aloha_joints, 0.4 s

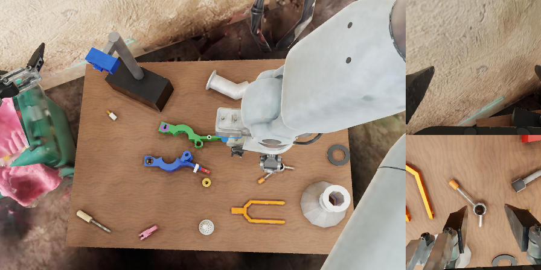R joints 37 60 -131 105 70 -27 -3, 313 -251 159, -3 -5 -100, 99 -11 -3, 42. L joints 89 -69 -28 -122 -18 18 -4, 481 209 383, 95 -15 -28, -15 -99 -1, 101. Camera 147 -199 967, 26 11 -96, 3 -99 -11
[1.553, -1.201, -0.487, -2.131, -0.315, 0.323, -0.077, 1.00, 0.640, 1.052, -2.282, 1.834, 1.220, -0.474, -0.056, 0.41]

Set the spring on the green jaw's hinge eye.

[1.553, -1.201, -0.487, -2.131, -0.315, 0.323, -0.077, 1.00, 0.654, 1.098, -2.345, 1.838, 1.278, -0.435, -0.021, 0.41]
